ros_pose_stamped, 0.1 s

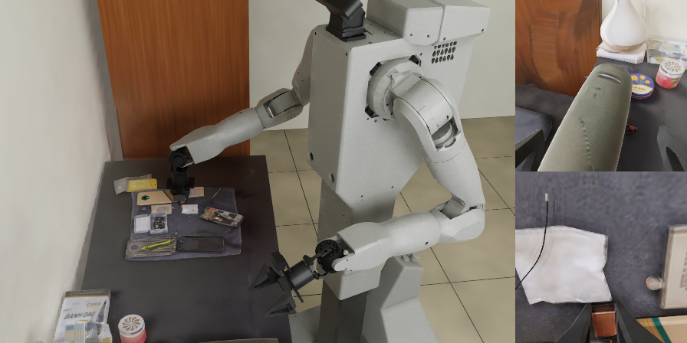R 412 -523 12, -1 0 -100, 93 -36 -1, 19. L 439 246 245, 92 -1 -38, -2 -100 -1, 89. Base. Camera 847 1132 1306, -34 -75 -56, -91 41 0
right_pose: {position: {x: 0.4117, y: -0.5234, z: 0.0123}, orientation: {x: -0.825, y: -0.565, z: 0.002, w: 0.004}}
right_gripper: {position: 0.0191}
left_pose: {position: {x: 0.4391, y: 0.2456, z: 0.2451}, orientation: {x: -0.831, y: 0.011, z: -0.557, w: 0.001}}
left_gripper: {position: 0.0891}
base: {forward: 0.0000, left: 0.0000, turn_left: 0.000}

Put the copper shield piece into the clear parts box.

right_pose: {position: {x: 0.4126, y: -0.5224, z: 0.0154}, orientation: {x: -0.825, y: -0.565, z: 0.001, w: 0.004}}
right_gripper: {position: 0.0140}
left_pose: {position: {x: 0.4392, y: 0.2457, z: 0.2451}, orientation: {x: -0.830, y: 0.011, z: -0.557, w: 0.001}}
